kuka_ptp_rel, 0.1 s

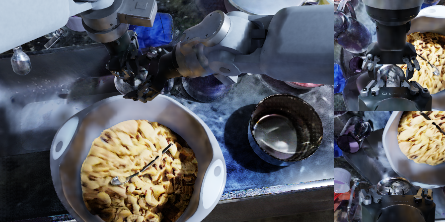R joints -127 -56 75 108 -83 15 11, 483 17 429, 23 63 -74, -94 34 0, 78. L joints 122 75 -76 -84 -62 23 61, 475 8 456, -5 -15 -99, -94 34 0, 27. Camera 81 -11 1168, 40 -5 -92, -13 -99 0

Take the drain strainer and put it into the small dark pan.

R: PTP_REL {A1 -0.03, A2 -0.06, A3 0.03, A4 0.05, A5 -0.01, A6 -0.05, A7 -0.07}
R: GRIP(37.9)
L: PTP_REL {A1 0.03, A2 -0.13, A3 -0.08, A4 -0.06, A5 0.07, A6 -0.15, A7 -0.03}
L: GRIP(31.6)
